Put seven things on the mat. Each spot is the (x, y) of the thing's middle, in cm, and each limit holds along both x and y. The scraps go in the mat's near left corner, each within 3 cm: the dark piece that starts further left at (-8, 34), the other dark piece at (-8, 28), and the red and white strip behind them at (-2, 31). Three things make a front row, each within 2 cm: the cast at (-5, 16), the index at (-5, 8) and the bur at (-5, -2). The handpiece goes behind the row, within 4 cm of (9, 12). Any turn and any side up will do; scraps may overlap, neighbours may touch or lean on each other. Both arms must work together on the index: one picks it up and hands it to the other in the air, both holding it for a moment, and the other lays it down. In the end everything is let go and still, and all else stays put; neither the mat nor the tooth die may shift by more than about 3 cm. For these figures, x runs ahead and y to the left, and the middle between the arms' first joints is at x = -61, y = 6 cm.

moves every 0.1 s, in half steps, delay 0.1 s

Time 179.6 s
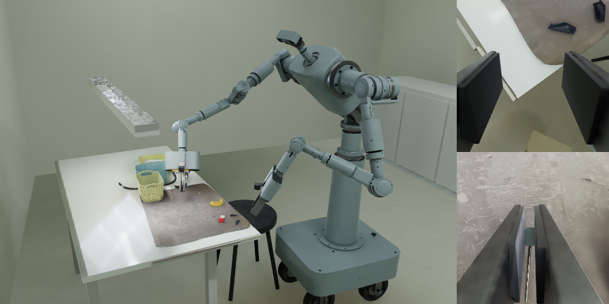C520 R449701677502588452400501498006e511610770 L529691613453588507515500599046e645656595

R489492495
R498498498
hold
hold
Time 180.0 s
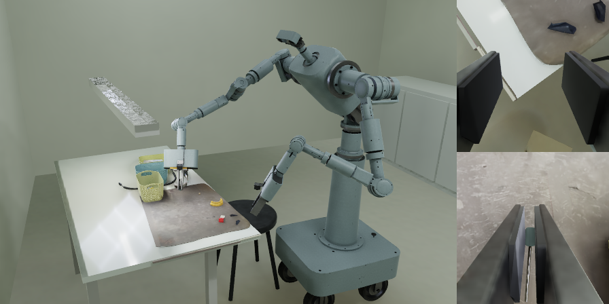C520 R447699676500587451400499498006e507604772 L529691613453588507515500599046e645656595

R513500513500500500500
R529500525
R548490551e421392593
R566494569
R576494574
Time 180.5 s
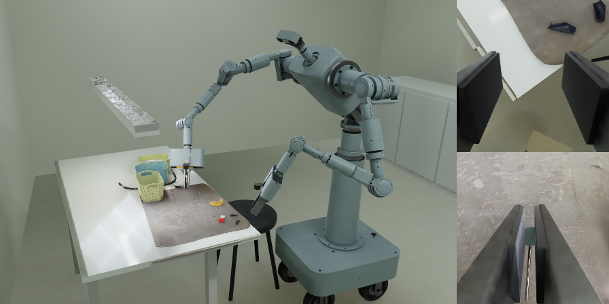C520 R456700684500587451400499499006e494587785 L529691613453588507515500599046e645656595

R581500580
R567522565e478480561
R549544549e487518544
R525544528
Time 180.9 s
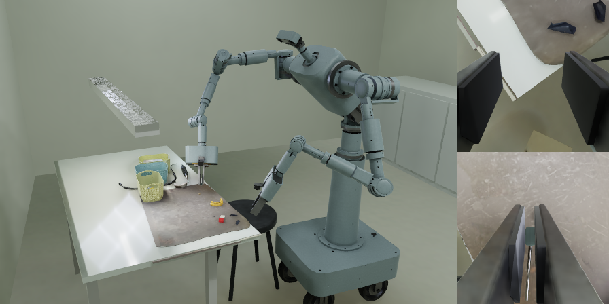C520 R470703698500587451400499499006e488577799 L529691613453588507515500599046e645656595

R513540513
R504530504
R502520502
R500510500500500500515
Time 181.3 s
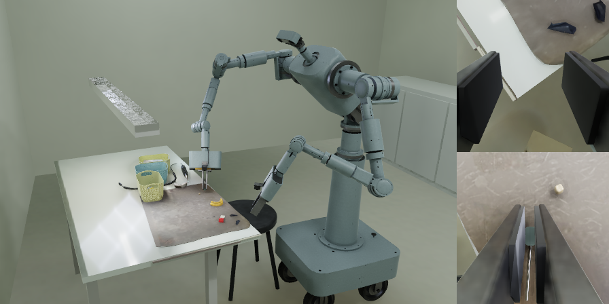C520 R474710700500587451400500499006e487581801 L529691613453588507515500599046e645656595

R500506500500500500515
R500502500500500500505
hold
hold
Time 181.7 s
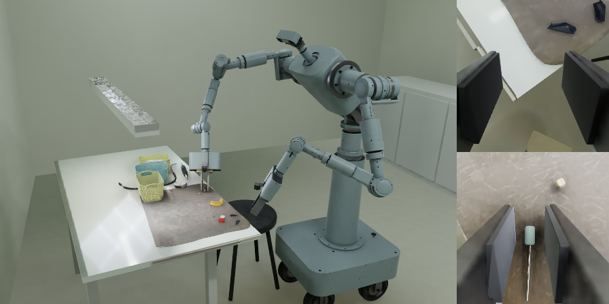C520 R474711701500587451400500499021e487582801 L529691613453588507515500599046e645656595

hold
R500480500
R500458500
R483442508498508502540
R468434518496518502540
R436456541492538503525
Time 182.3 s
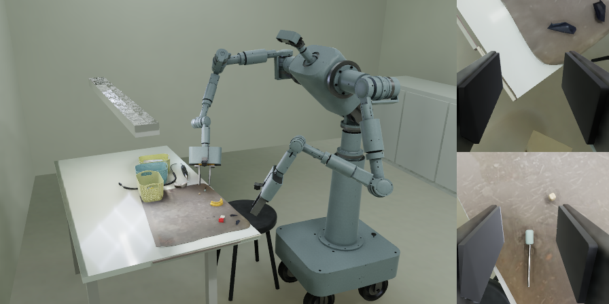C520 R472702701498587450400500504049e487574802 L529691613453588507515500599046e645656595

R406478560488554503500e496450523
R410494564490550503500e502460502
R421500555490546503500
R449514536494528503500
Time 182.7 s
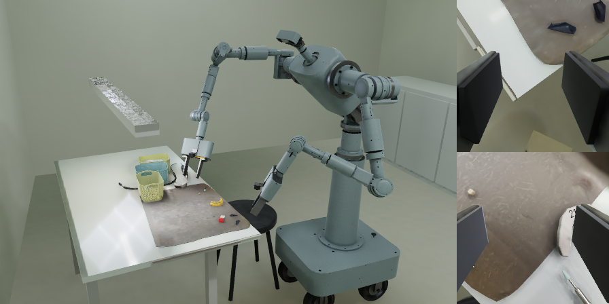C520 R453698713476582447409500541064e487564804 L529691613453588507515500599046e645656595

R478528518500512502500
R493526509500506500500
R500518502
R498510500
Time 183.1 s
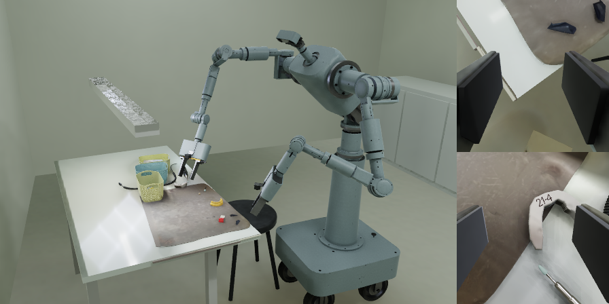C520 R449702717471581449413500550064e488563799 L529691613453588507515500599046e645656595

R500502500
hold
hold
R496516502500500500466
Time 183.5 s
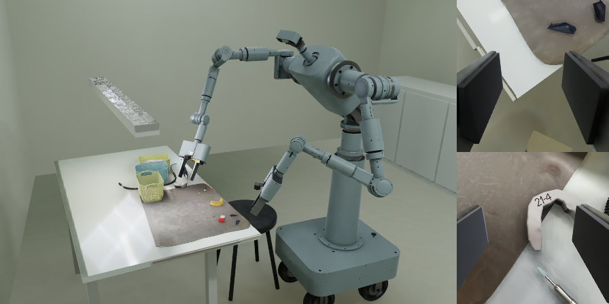C520 R448702717471581449413500550064e488565800 L529691613453588507515500599046e645656595

R494530503500500500466
R496534502500500500483
R500530500
R502522500
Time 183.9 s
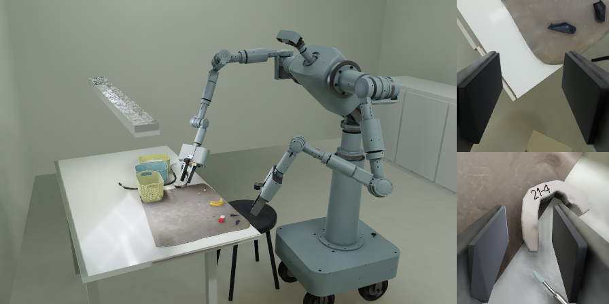C520 R447708717470581449413500550032e487570800 L529691613453588507515500599046e645656595

R500516500
R500508500500500500476
R502504500500500500477
R500502500500500500494
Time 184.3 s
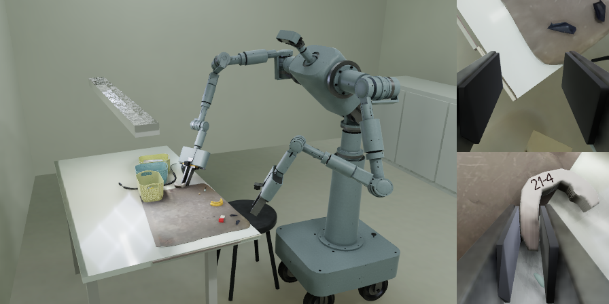C520 R447711717471581449413500550013e487573800 L529691613453588507515500599046e645656595

R500502500500500500495
R500500502500500500495
hold
hold
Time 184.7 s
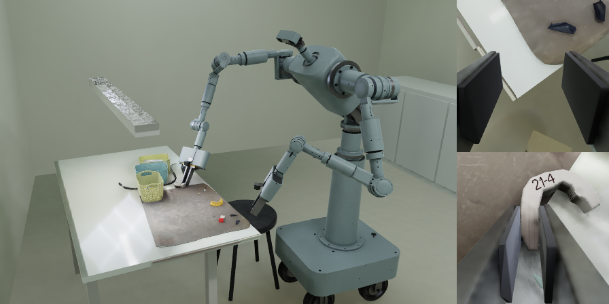C520 R447711717470580449413500550013e487572800 L529691613453588507515500599046e645656595

R500480500
R500458500
R498452500
R500454500
R500474500
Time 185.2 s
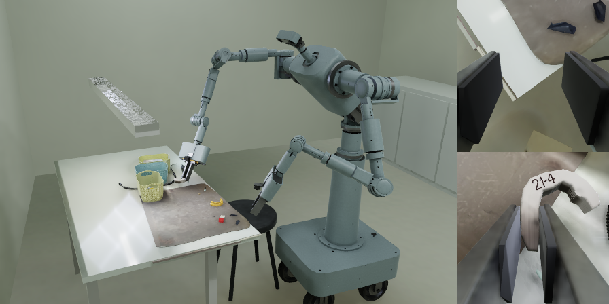C520 R448703716471580448413500549013e487567801 L529691613453588507515500599046e645656595

R498492500
hold
hold
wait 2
R515498486500490500490 L490498517502504500479
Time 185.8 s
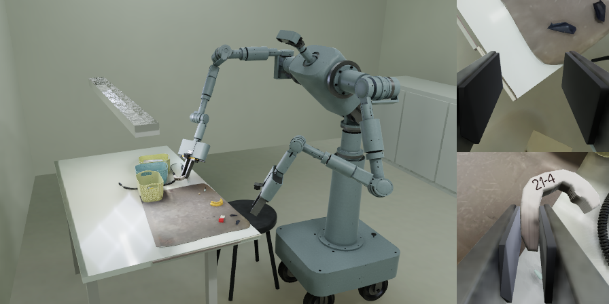C520 R447700716470580448413500549012e487564802 L529691613453588507515500599046e644656595

R531496475500480500490 L477496533502508502479
R558494458498466500490 L456490559501512506493
R580492443500454500490 L442488581503516506500
R589490432498450498490 L432486596505520508500
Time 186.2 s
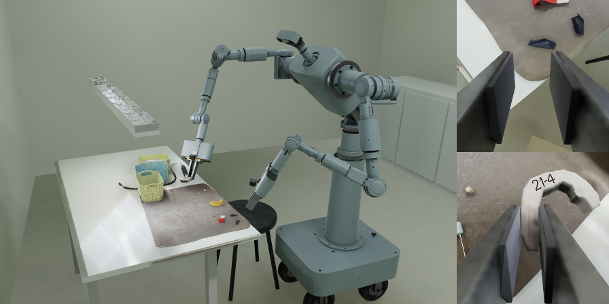C520 R458700710482581444404499529012e486570808 L523690623452587512522499597026e638657597

R593488428498444498490e498592538 L426484600503522508500
R589488432498448498490e505584512 L425482607503522508500
R583488433498452498490 L423480607503520508500e420510561
R561492453498466498490 L425484605503520508500e423508569
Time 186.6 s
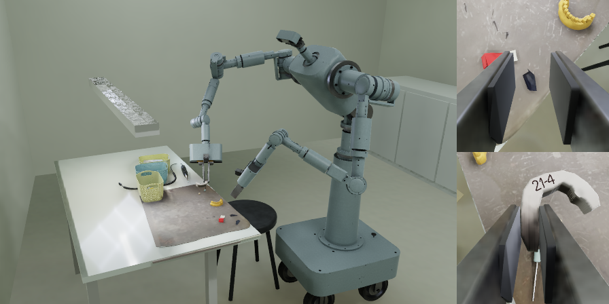C520 R478698696506581442401499488012e485586814 L507687645450584522538498593026e622658604

R537494470498480498490 L425482609505522508500
R517498486500490500490 L427482604505522508500
R503500494 L426482602503520508500e429494572
L436498583503516506500e446500578
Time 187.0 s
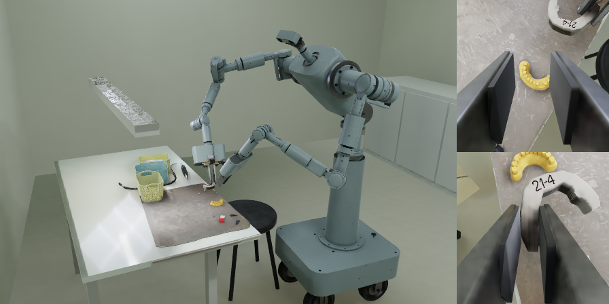C520 R485697690515581443403499474012e487591810 L491684667450580532553499585026e606658616

L445510572504512504500
L464518542
L476520523e490504541
L487516513e498508540
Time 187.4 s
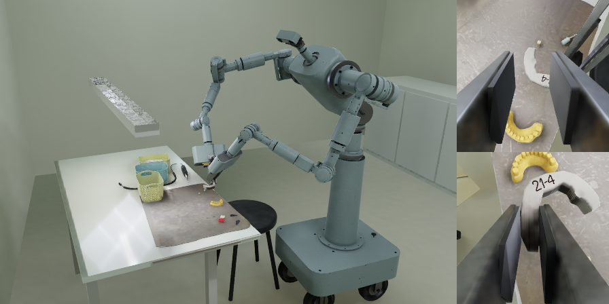C520 R485697690515581443403499474012e487591810 L481687679450579537559499581026e598657628

L493510511
L496506504
hold
hold
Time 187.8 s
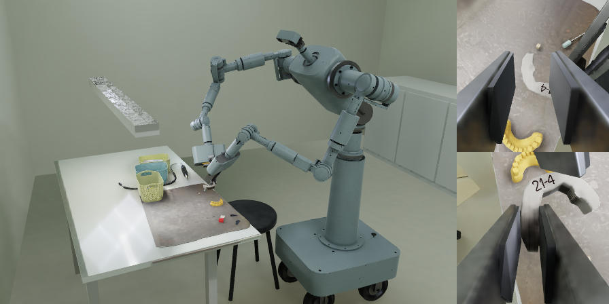C520 R485697690515581443403499474012e487591810 L479689681451579537559499581026e597658632

hold
L486514503498496502500
L475528509498492504500
L479530510
L483528512
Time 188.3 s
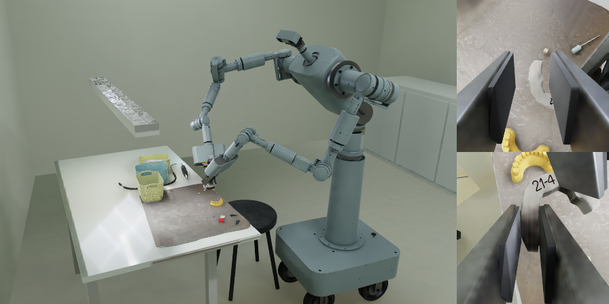C520 R485697690515581443403499474012e487591810 L476692682448578535556501583026e597658634

L487522509
L493514507
L496506502500500500482
L498504502500500500482
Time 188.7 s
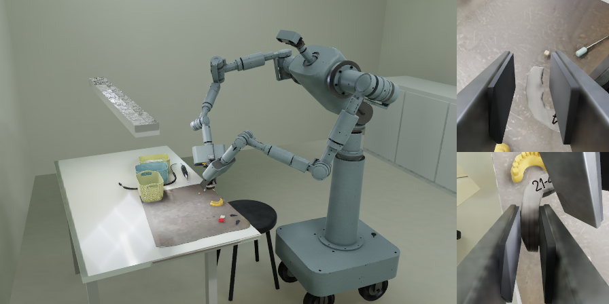C520 R485697690515581443403499474012e487591810 L473696684448578535556500583020e596658636

L498502500500500500495e499502510
L500500500500500500495
L500498500500500500495
hold
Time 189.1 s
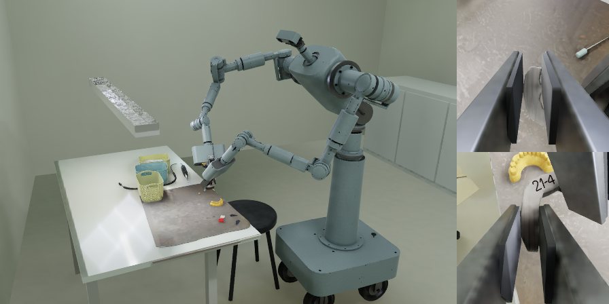C520 R484697690514581443403499474012e487591810 L473697684448578535556501583013e596658637

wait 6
R500498502500500500514
R500498502500500500511
R497482512
R493466525
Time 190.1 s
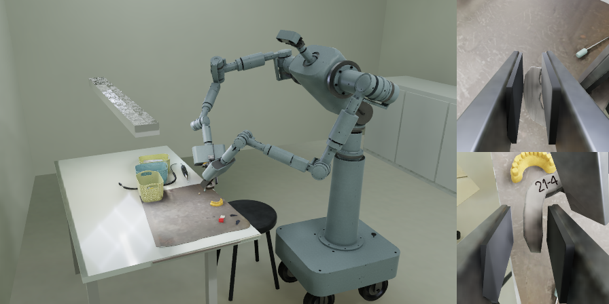C520 R485697691515581443404499474024e486590811 L473697684448578535556501583013e596658637

R479452546500500502540 L504524500500504498490
R470446561502500502540 L506546497502508498490
R450474582504502504523 L504548498
R432502598507504507500e496502581 L504548496
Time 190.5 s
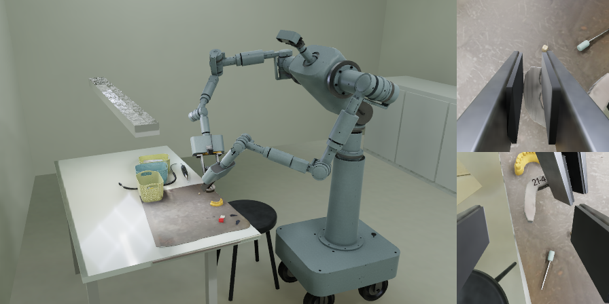C520 R480687701514581443404499474063e484583821 L473702684449578537559500581013e597658637

R427516608509504507500e501516584 L502536500
R421516611507506505500 L502524500
R421516611509506507500 L502512500500502500515
R423518611509504507500 L500506500500502500515
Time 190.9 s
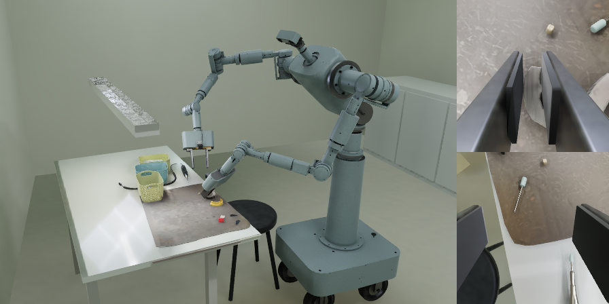C520 R465691724508585448403495476064e485583837 L474709684450578537559500581017e598659637

R423516611507504507500e513522569 L500502500500500500506
R421516611509506507500e515526567
R432518596507504505500
R444520578505504506500
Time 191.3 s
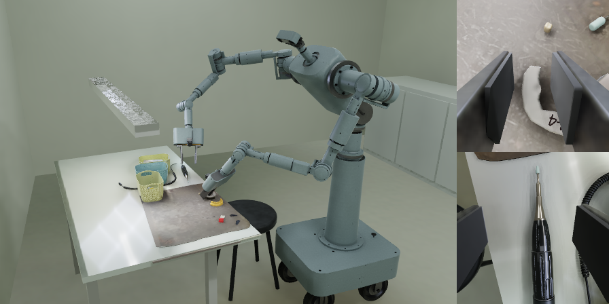C520 R448695748502589454403491478064e487586850 L474710684450578537559499581028e598659637

R467528550
R484532524
R495526509
R500518502
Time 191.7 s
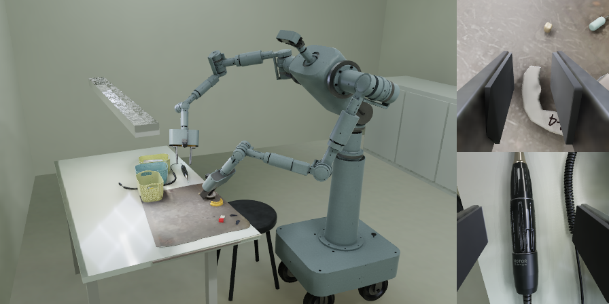C520 R442701758500590456403490479064e488589854 L474710684450578537559499581028e598659637

R500508500
hold
hold
hold
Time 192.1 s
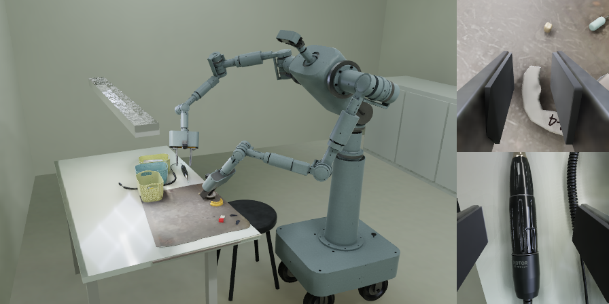C520 R441702758500590456403490480064e488590853 L474710684450578537559499581028e598659637

hold
R506516497502498500478 L500480500
R512534495502496502478 L500458500
R508536495502496500493 L512440485498500498540
R504532500 L524432465498498498540
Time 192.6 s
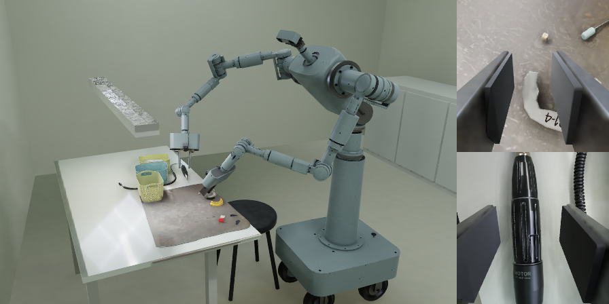C520 R442706757500590457403490478044e488592852 L475704683451579537560500580037e598659635

R500524500 L547446435498498496540
R500516500 L571462408495498492522
R500510500500500500471 L579464395493496493506e548516463
R502506500500500500471 L585466390493496493500e551514466
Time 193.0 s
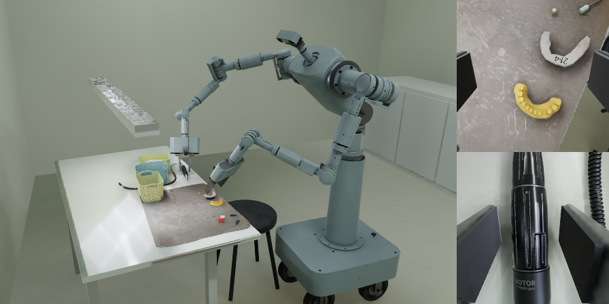C520 R443711757501590457403490477043e488595850 L484693670453581535559500581087e602659627

R500502500500502500488 L576470403495498492500
R500500500500500500490 L569472410495498494500
R500500500500500500490 L548480437496498496500
R500500500500500500490 L530488461e514502495
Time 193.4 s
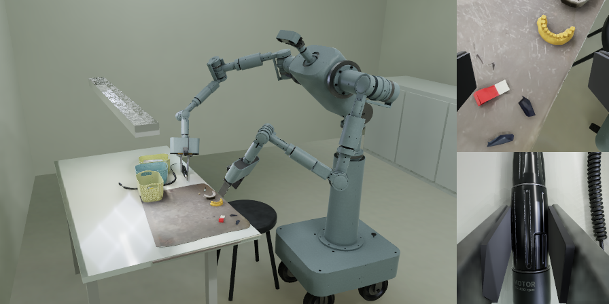C520 R442711757501590457403490478024e488596850 L503686647457586529556500583088e612661618

L514492482e505504508
L502498496
hold
hold
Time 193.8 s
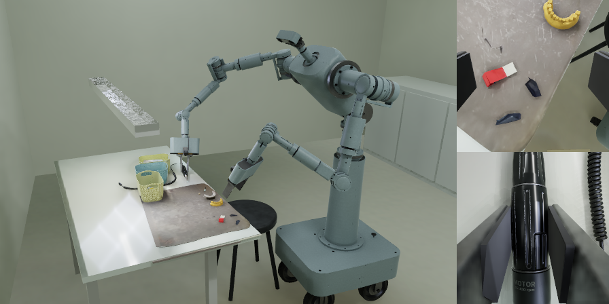C520 R442711757501590457403490478024e488596850 L506685643458586529556500583088e614661617

R500478500
R500456500
R500452498
R498456500
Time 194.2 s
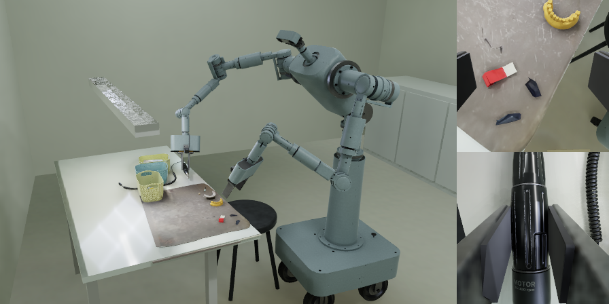C520 R443706756501590457403491477024e488593851 L506685643458586529556500583088e614661617

R498474500
R498494500
hold
hold
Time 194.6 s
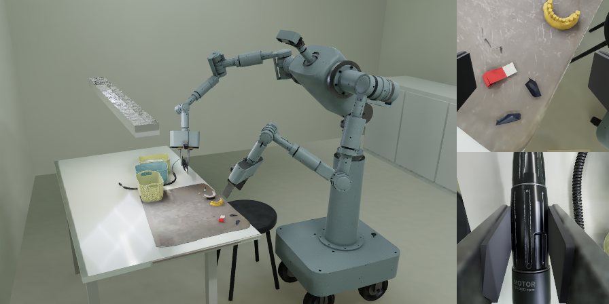C520 R443702756501590457403490477024e488590852 L506685643458586529556500583088e614661617

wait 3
R502498480
R502496458500502500490
R504494427500504500490
R510492402500504500490
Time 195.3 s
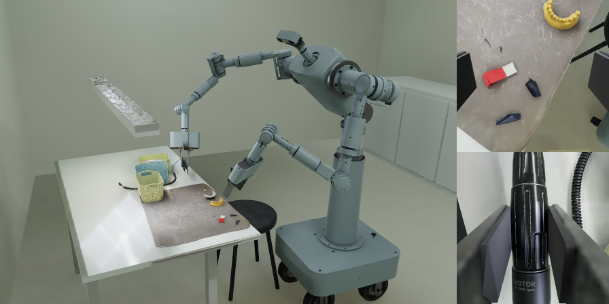C520 R444702751501591458403491479024e487590847 L506685643458586529556500583088e614661617

R511490390500504502490
R510490388500504502490e498520422
R512492390498504500490e502528419
R514494390498506500490
